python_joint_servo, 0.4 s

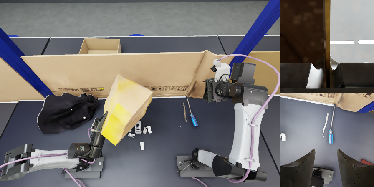R joints -12 72 97 -78 -14 -17, 254 -332 327, 62 12 -77, 18 -98 -1, 46. L joints -77 48 6 86 -48 -116, 148 132 363, 83 -30 47, 9 90 42, 5. Camera -104 -3 922, 53 0 -85, -1 -100 0
right.servo_j([-0.207, 1.258, 1.700, -1.363, -0.244, -0.299])
right.gripper.move(0.046)
left.servo_j([-1.341, 0.838, 0.102, 1.505, -0.836, -2.023])
left.gripper.move(0.005)

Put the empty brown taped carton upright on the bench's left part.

right.servo_j([-0.207, 1.259, 1.701, -1.364, -0.201, -0.301])
right.gripper.move(0.048)
left.servo_j([-1.326, 0.684, 0.028, 1.502, -0.669, -2.051])
left.gripper.move(0.000)
